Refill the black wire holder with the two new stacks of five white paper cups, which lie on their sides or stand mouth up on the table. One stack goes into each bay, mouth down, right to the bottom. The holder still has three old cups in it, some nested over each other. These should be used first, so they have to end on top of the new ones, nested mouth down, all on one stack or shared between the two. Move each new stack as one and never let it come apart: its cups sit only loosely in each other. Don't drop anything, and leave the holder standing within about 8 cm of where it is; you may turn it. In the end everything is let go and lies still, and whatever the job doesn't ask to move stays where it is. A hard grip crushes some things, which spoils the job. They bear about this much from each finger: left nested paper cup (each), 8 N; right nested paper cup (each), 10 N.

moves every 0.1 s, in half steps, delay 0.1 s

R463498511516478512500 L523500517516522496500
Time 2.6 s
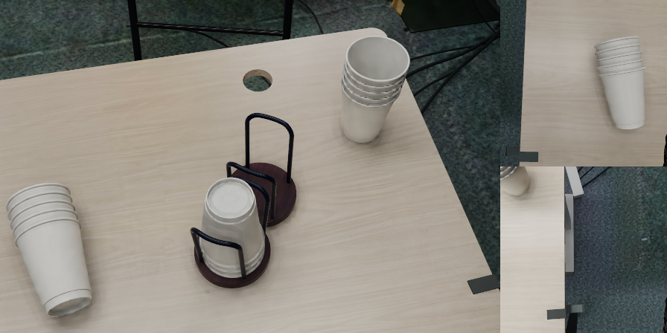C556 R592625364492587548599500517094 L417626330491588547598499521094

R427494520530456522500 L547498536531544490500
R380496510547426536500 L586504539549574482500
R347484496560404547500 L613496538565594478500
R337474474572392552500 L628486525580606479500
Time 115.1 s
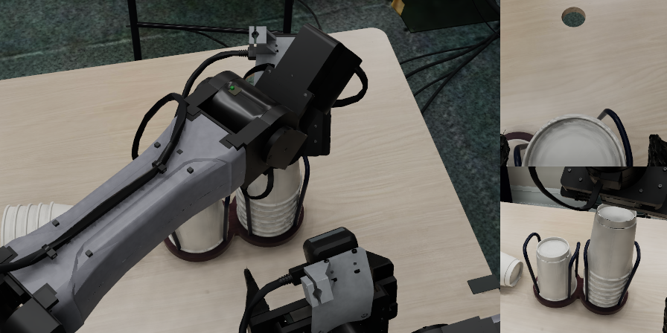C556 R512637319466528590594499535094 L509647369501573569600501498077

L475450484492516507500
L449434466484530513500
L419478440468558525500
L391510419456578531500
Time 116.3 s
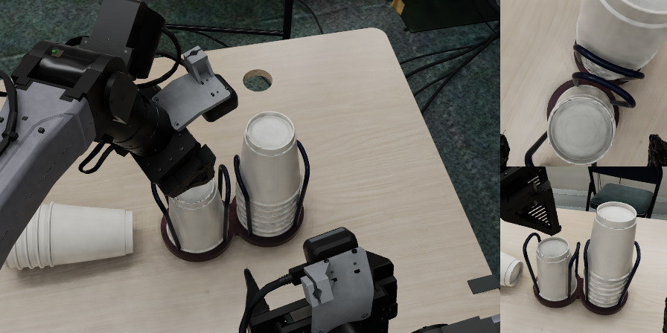C556 R512637319466528590594499535094 L484657361540588527553502415077

L519532480506564465500
L521502479508544468500
L522494474503528476500
L515500473497518481500
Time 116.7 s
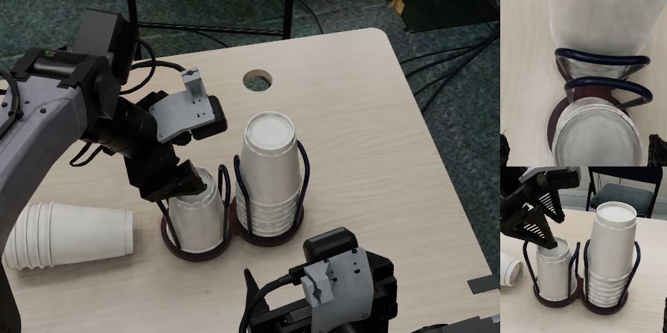C556 R512637319466528590594499535094 L485664363554582517527502404077

L510504472491510484500
L505506472491506487500
L500500475491504491500
L496494480494502494500
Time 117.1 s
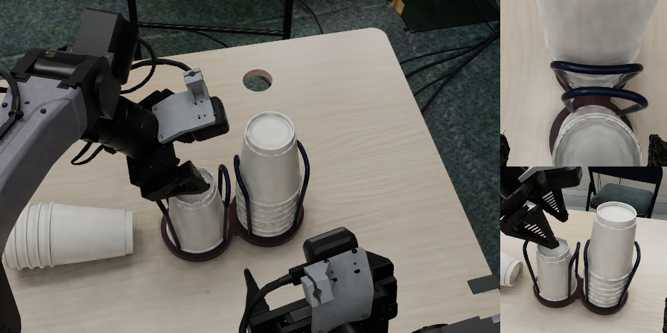C556 R512637319466528590594499535094 L486663363557581516523503403077

L496492480494502494500
L496492480493502492500
L496492480493502492500
L496492480493502492500
L496494480492502493500
L497494479492502493500
L499494478492502493500
L501494477492502493500
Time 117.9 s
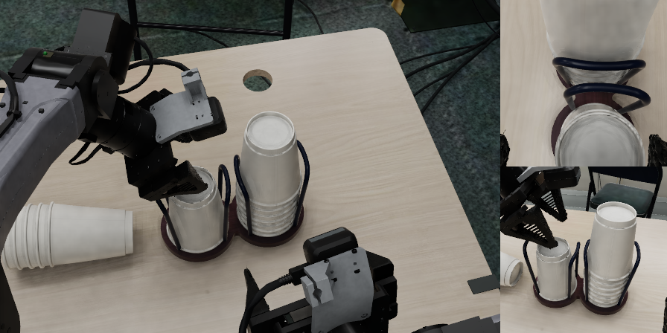C556 R512637319466528590594499535094 L485663364557581517523504403077

L501494477492502493500
L501494477492502493500
L501494477492502493500
L501494477492502493500
L502494478493502495500
L501494481495502496500
L500494484
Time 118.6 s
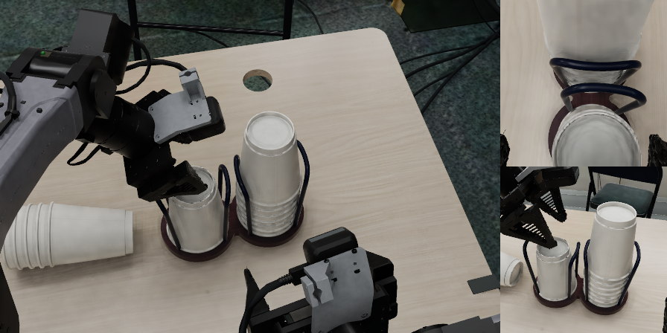C556 R512637319466528590594499535094 L485663363558580516523502403077

L501494486
L499494487
L500494488
L500494488
L500494488
L500494488
L500494488
L500494488
L499494489
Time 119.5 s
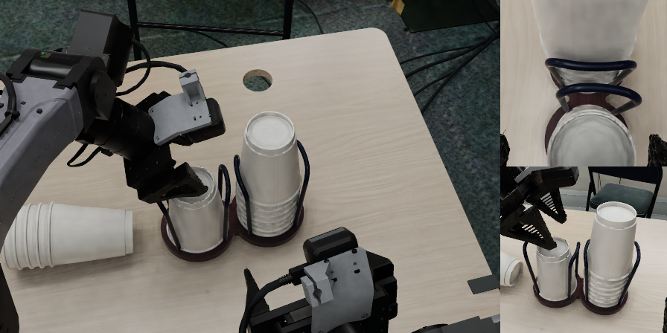C556 R512637319466528590594499535094 L485663362559580515523501403077

L501494493
L500496496
hold
hold
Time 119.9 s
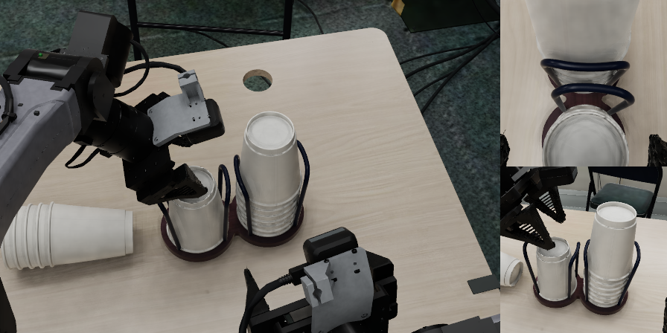C556 R512637319466528590594499535094 L485662361559579515522501403077

hold
L498520492499496498500
L498538485
L500562491497494499500
L502568512497494499500
L505546525
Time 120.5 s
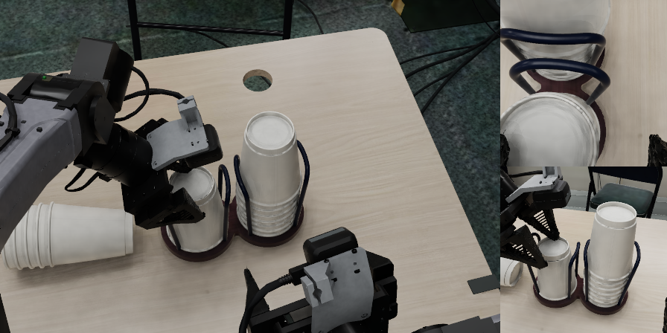C556 R512637319466528590594499535094 L485669356559580510522496403077

L499538523501494502500
L496538518497494504500
L494538515494494506500
L494528515497496506489
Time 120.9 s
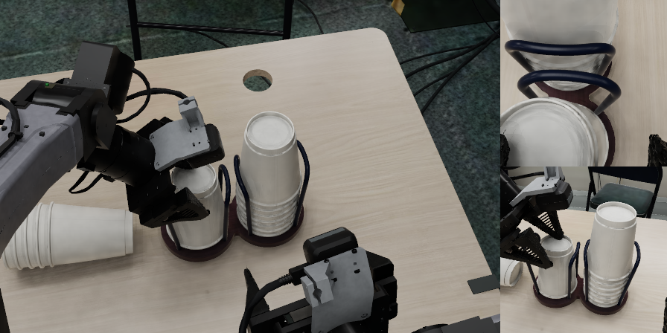C556 R512637319466528590594499535094 L486670357561578513522499402077

L494518517501498506489
L494518517501498506494
L494518517501496506500
L494518517501496506500
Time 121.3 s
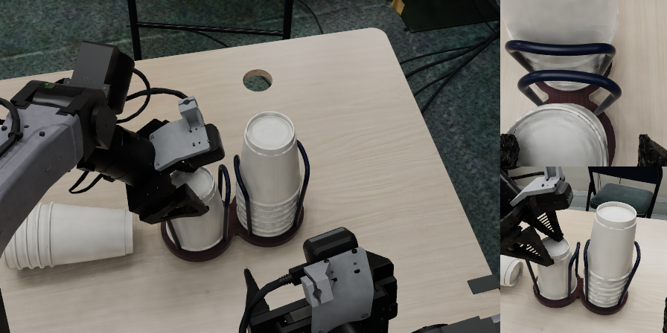C556 R512637319466528590594499535094 L486670358561578513522499402066

L494518517501496506500
L494520517501496506500
L494520517501496506500
L495518516
L497518515
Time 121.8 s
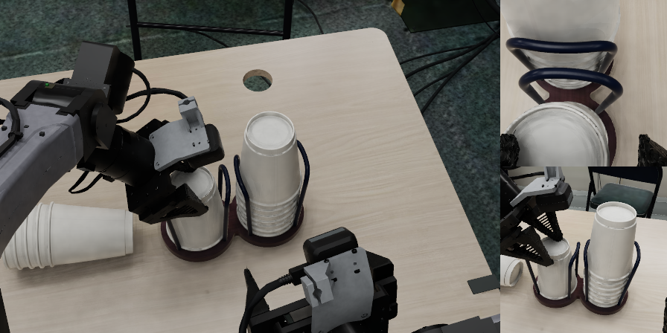C556 R512637319466528590594499535094 L486670358560579513522499403066

L497518515
L499516514
L498516513
L498516513
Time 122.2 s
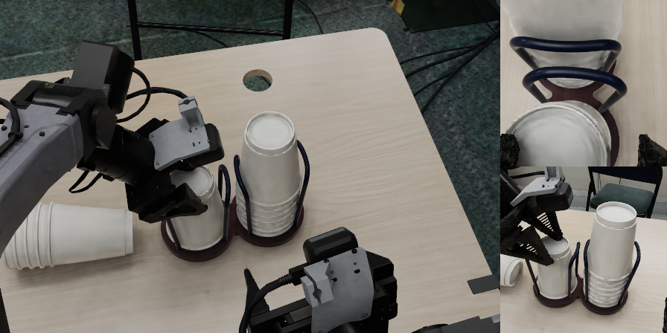C556 R512637319466528590594499535094 L485670358560579514523500403066

L500516512
L498516513
L498516513
L500516512
L498516513
L500516512
L500516512
L498516513499498503511
L500516512499498503511
L499516510499498503506
L499518510
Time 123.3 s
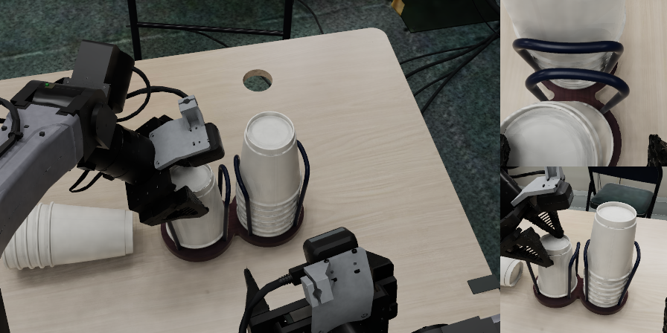C556 R512637319466528590594499535094 L486670359560579515523501403077

L499518510
L498518508
L496512509491496505500
L493508508486494508500
L493526508488494507500
L493544504491494505500
L495546498491494505500
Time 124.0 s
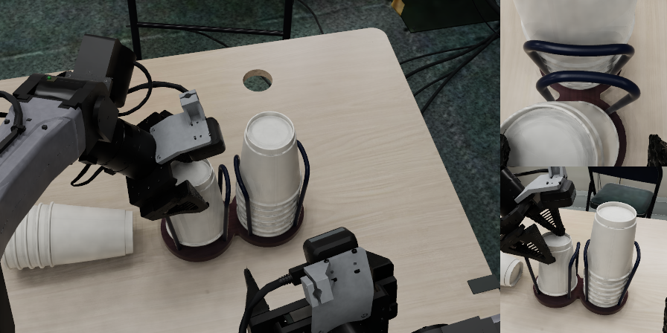C556 R512637319466528590594499535094 L486670360559579515523500403077

L493550495490494506500
L491546489488494507500
L490546485483494507500
L492530482487496505489
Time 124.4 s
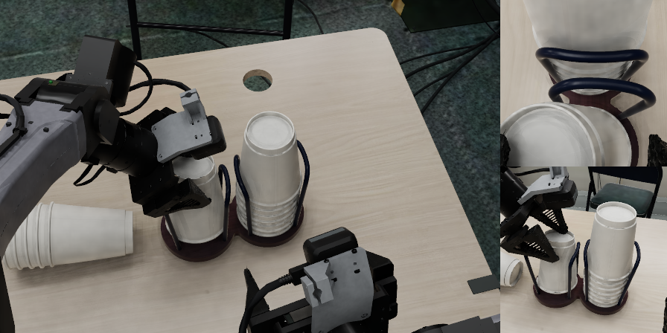C556 R512637319466528590594499535094 L486670362560578518523505403077

L494514481490500506489
L493516479490498506494
L491516480489498504500
L491516480489498504500
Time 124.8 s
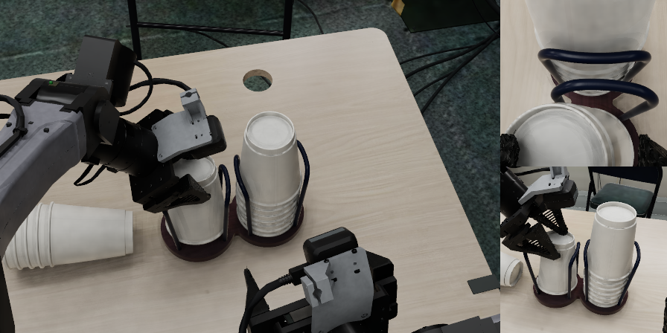C556 R512637319466528590594499535094 L486670363560578518523505403066

L493516479490498506500
L493516479489498504500
L493516479489498504500
L491516480489498504500
L493516479489498504500
L493516479489498504500
L493516479489498504500
L493516479489498504500
L493516479489498504500
L492516482490498506500
L493516483490498506500
L494516485490498506500
L494516485491500505500
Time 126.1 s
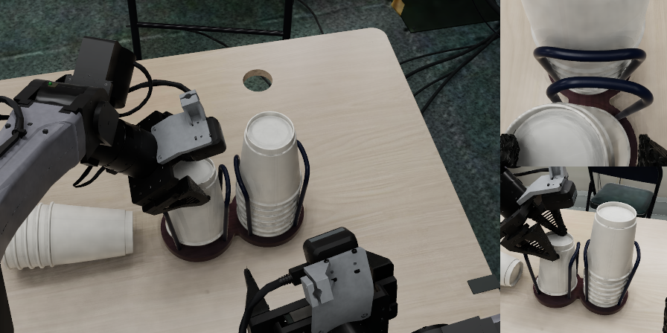C556 R512637319466528590594499535094 L486670362560578518523505403066

L493516488491498505500
L493516488491498505500
L495516487491500505500
L493516488491498505500
L493516488491498505500
L493516488491498505500
L493516488491498505500
L495516487491498505500
L491528480483498507500
L488542475478498510500
L489540476480498509500
L487540477480498509500
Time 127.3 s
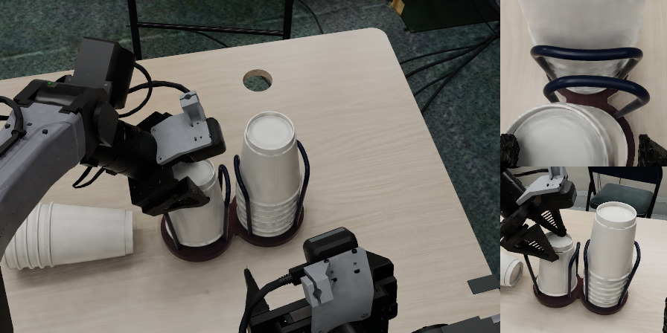C556 R512637319466528590594499535094 L486670361560578517523504403066

L487540477480498509500
L488540479480498509500
L492526486488498507500
L494512494493500504500
L494514494493498504500
L494514494494498506500
L494514494494498506500
L494514494494498506500
L494514494494498506500
L493516495494498506500
L492516493494498506500
L494514494494498506500
L494514494493498504500
L494514494493498504500
L494514494493500504500
L494514494494500506500
L494514494494498506500
L497486490497500502500
L499456487498500501500
L494464490493500504500
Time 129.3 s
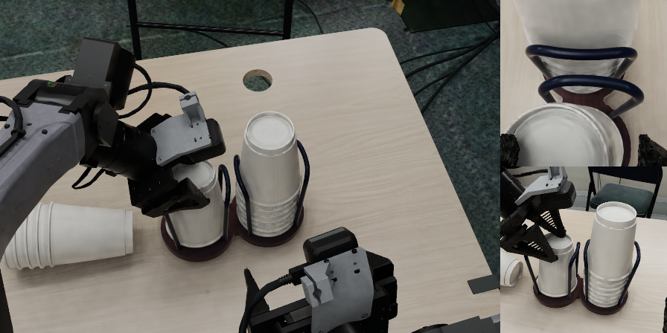C556 R512637319466528590594499535094 L486670360560578515523501403066

L491472505491500509500
L495472521498500505514
L500476530504502500514
L504484528507502496507
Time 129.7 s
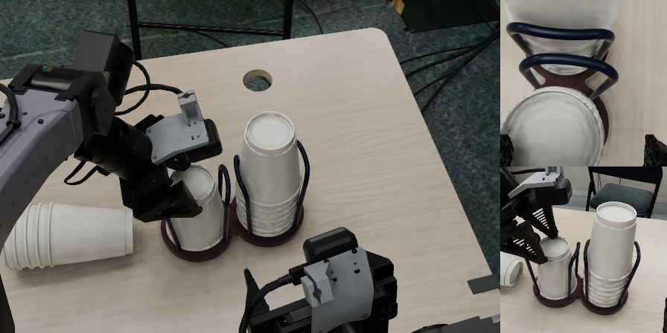C556 R512637319466528590594499535094 L483668357555583508524494403076

L506482531510502494500
L512470539520502491500
L517460543525504488500
L517460543525504488500
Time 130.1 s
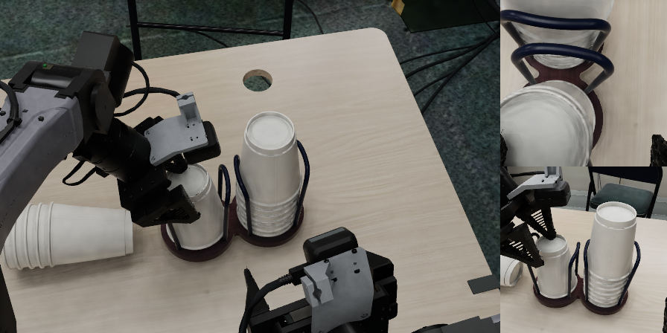C556 R512637319466528590594499535094 L483669356554584506525491404080

L516460541525504488500
L516462541524504489500
L516462541524504489500
L516462541524504489500
L516460541525504488500
L516462541525504488500
L516460541525504488500
L516462541524504489500
L517462539524504489500
L518462540524504489500
L516460541524504489500
L516460541524504489500
L500500500500500500500
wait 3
L499486503
L500462504
L500448504
L501450511
L506460519509500495500
L508472523510500494500
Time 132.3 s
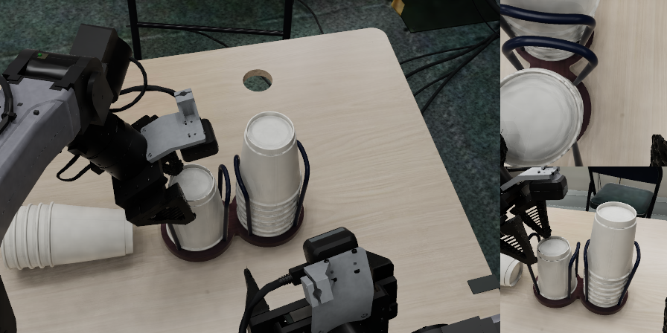C556 R512637319466528590594499535094 L482666353552585502525487404080

L508472527512500493500
L510472531514500492500
L511472533515502494500
L512472534517502493500
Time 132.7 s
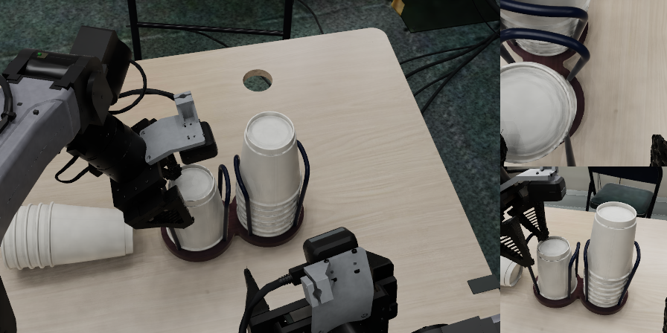C556 R512637319466528590594499535094 L481666352552586500526485404080

L512472534517502493500
L512472534516502491500
L512472534516502491500
L512472534516502491500
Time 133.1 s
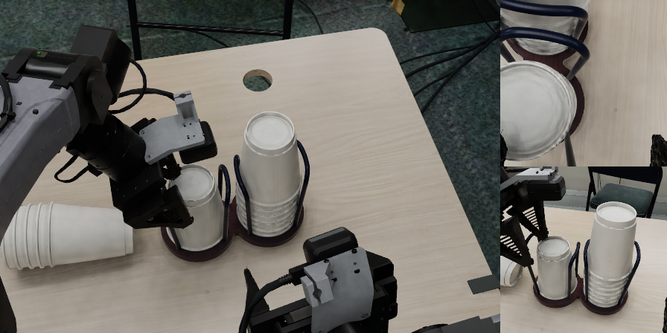C556 R512637319466528590594499535094 L481666352551586500526485404080

L512474534516502491500
L512474534516502491500
L513474536516502491500
L500500500500500500500
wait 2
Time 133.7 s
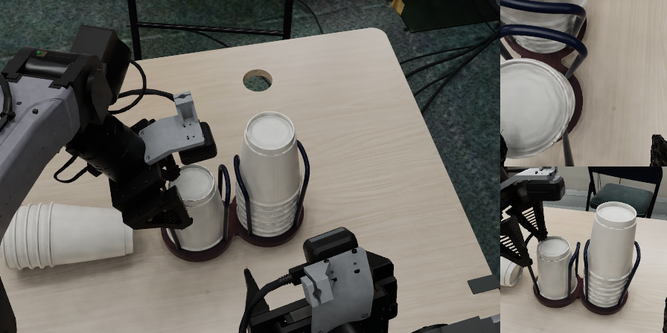C556 R512637319466528590594499535094 L481666351550586499526484405080

L507492512505500497500
L507492512507500496500
L507492512507500496500
L507492512507500496500
L507492512507500496500
L507492512505500497500
L507492512505500497500
L507492512505500497500
L507492512507500496500
L507492512507500496500
L507492512507500496500
L507492512507500496500
L505492513507502496500
L504492511507502496500
L506492510505502497500
L506492510505502497500
L506492510505502497500
L506492510505502497500
L506492510505502497500
L506492510505502497500
L506492510505502497500
L505494509505502497500
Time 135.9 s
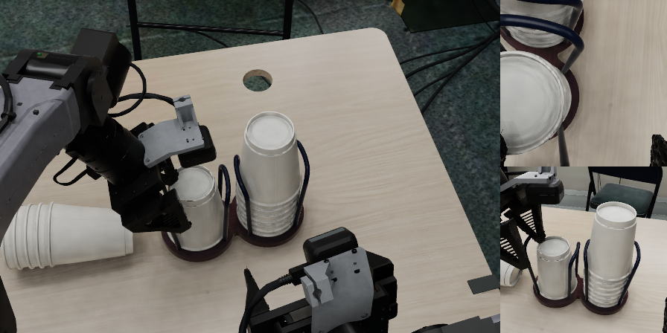C556 R512637319466528590594499535094 L480666350550587499526483405080

L504496507
L504498503
L504498503
hold
L502486503
L500462504500500500500
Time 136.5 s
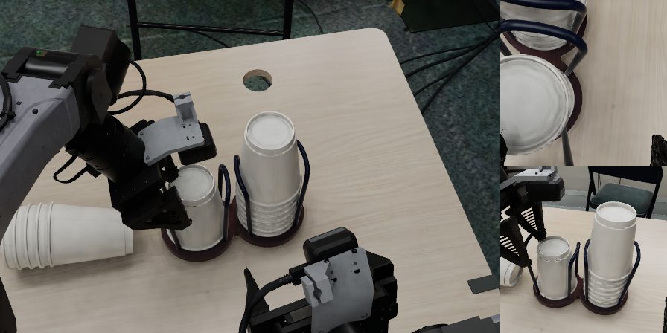C556 R512637319466528590594499535094 L480666351550587500526484405080

L499452503
L498470492494500501500
L496498480488500502500
L495514475483500502500
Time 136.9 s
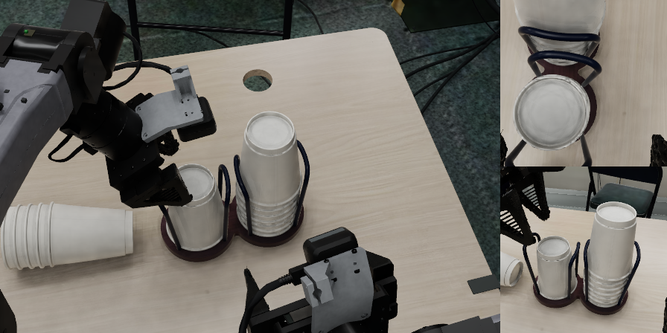C556 R512637319466528590594499535094 L481658355551586506526491404080

L496514480486500503500
L497514481488500502500
L496512484489500501500
L497512486489500501500
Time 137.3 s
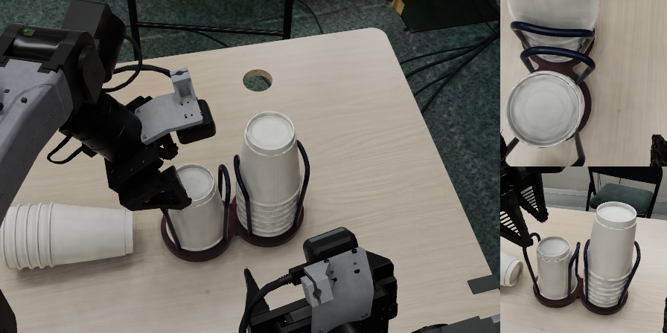C556 R512637319466528590594499535094 L481658354551586504526489404080

L497512486489500501500
L498512485489500501500
L497512486489500501500
L497512486489500501500
L497512486489500501500
L497512486489500501500
L498512485489500501500
L498510488489500501500
L499508489494500501500
L498504492
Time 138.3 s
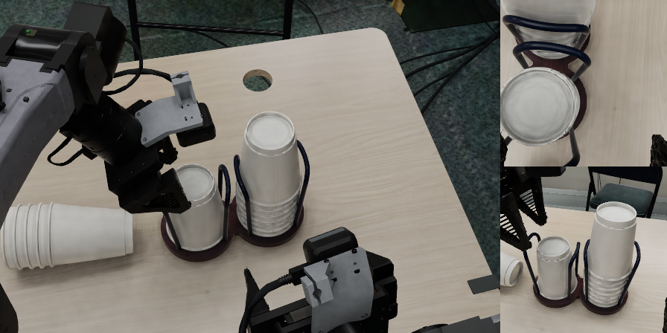C556 R512637319466528590594499535094 L481659353550586502526486405080

L499502494
L499502494
L499502494
L499502494
L499502494
L499502494
L500502496
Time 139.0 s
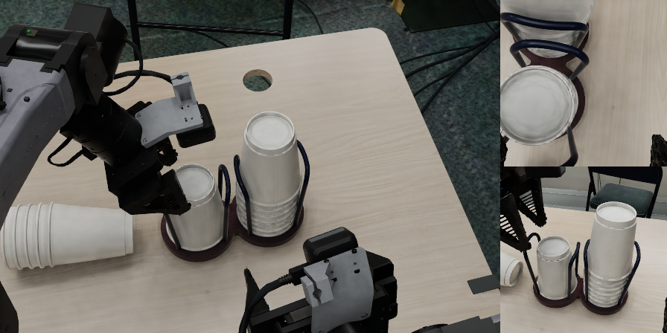C556 R512637319466528590594499535094 L481659352550586501527486405080

L500502496
L498502497
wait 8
L514500517517506490500
L528496537534510479500
L534498557545510475500
L534486575554510474500
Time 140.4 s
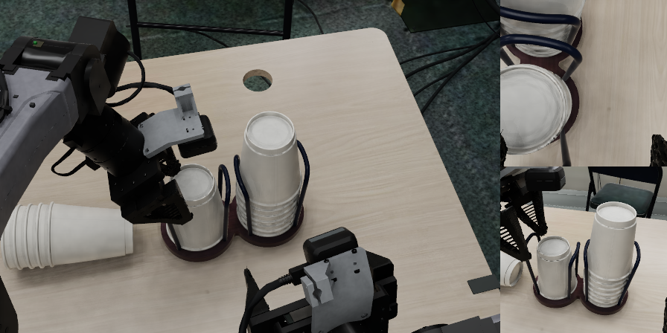C556 R512637319466528590594499535094 L482664351553585499524484404080

L528472571550506479505
L521466559541504484505
L514464542533502489500
L508464532526502490500
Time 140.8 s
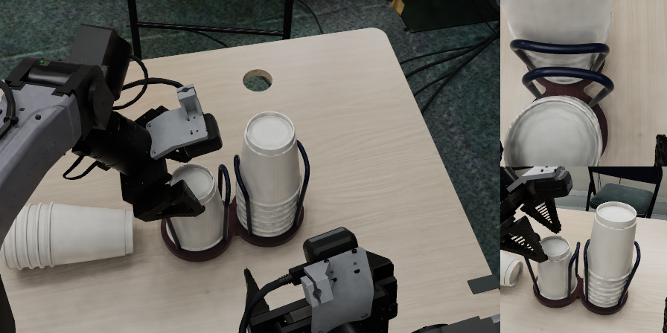C556 R512637319466528590594499535094 L485666358559580509521495402084

L503478526516500496500
L497492524508496502500
L499492523506496503500
L499492523508496502500
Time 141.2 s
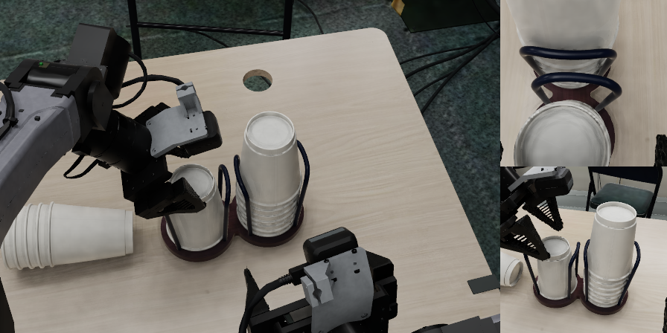C556 R512637319466528590594499535094 L485665359560579511521497402084

L499492523508498502500
L500492525508498502500
L499492523508498502500
L500490525508498502500
L500490525508498502500
L500492525508498502500
L499494523508498502500
L499494523508498502500
L499494523508498502500
L499494523508498502500
L499494523508498502500
L499494523508498502500
L500494521507498501500
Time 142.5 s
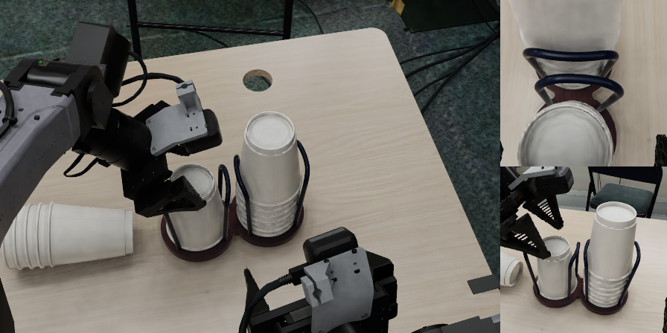C556 R512637319466528590594499535094 L485665359560579512521498402084

L500496516
L500498512
L500498512
L500498512
L500498512
L500498512
L499498510
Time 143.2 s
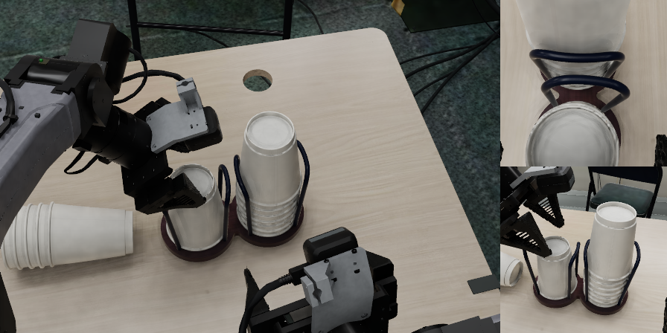C556 R512637319466528590594499535094 L485665360559580512522499402084

L500496509
L499496507
L500498504
hold
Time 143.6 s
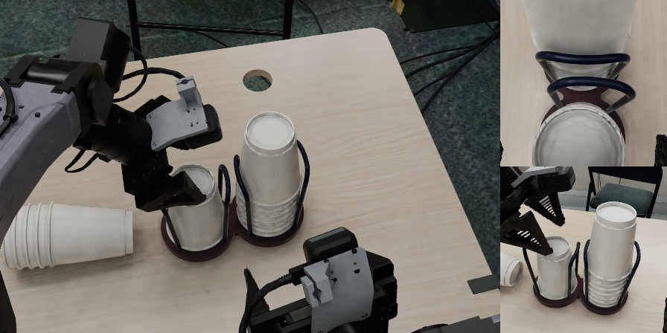C556 R512637319466528590594499535094 L485665361559579513522500402084

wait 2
L497510502505496502500
L494520501510494501500
L494546497503494501494
L494556494498496501494
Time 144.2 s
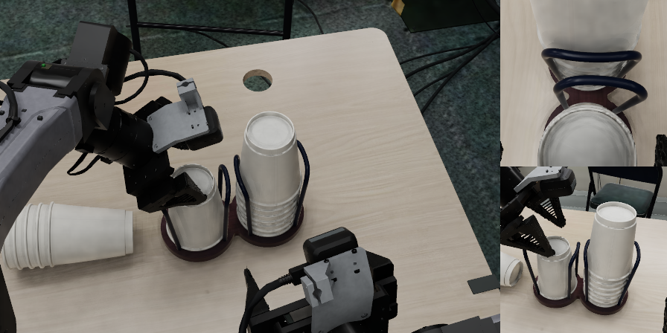C556 R512637319466528590594499535094 L485668362559580515523501403083

L498530501
L500518500
L498512497
L498514492
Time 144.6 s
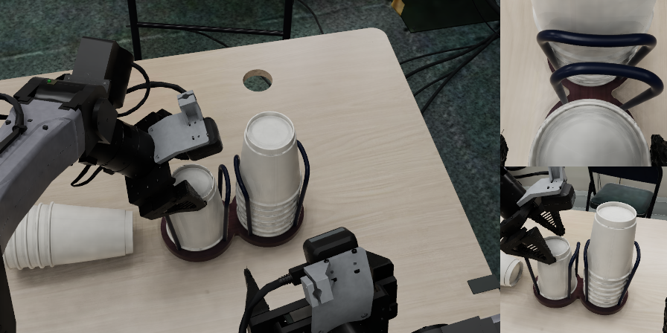C556 R512637319466528590594499535094 L484672363559579517524503403079

L498508488
L498504485494502501500
L498504485494502501500
L498504485494502501500
L499504487494502501500
L499504487494502501500
L500502488
L499502489
L500502491
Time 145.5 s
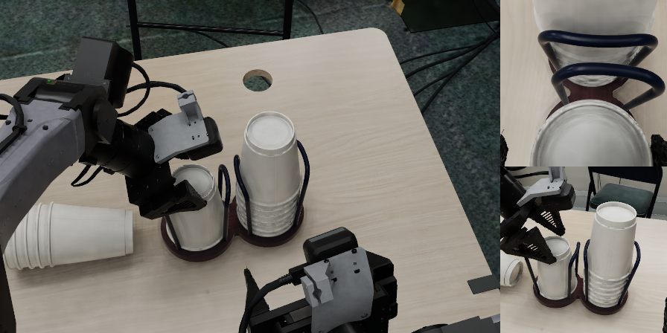C556 R512637319466528590594499535094 L484672363559579517524503403079

L500502491
L500502491
L500502491
L500502491
L500502491
L500502491
L501500493
L502500495
hold
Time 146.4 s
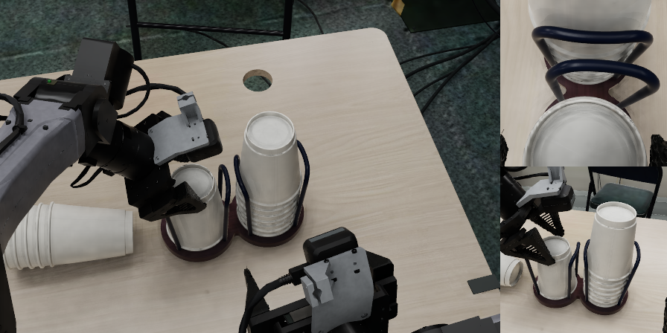C556 R512637319466528590594499535094 L484672362558580516524501403079

hold
L501500497500502500487
L502500499500502500487
L502500499500502500493
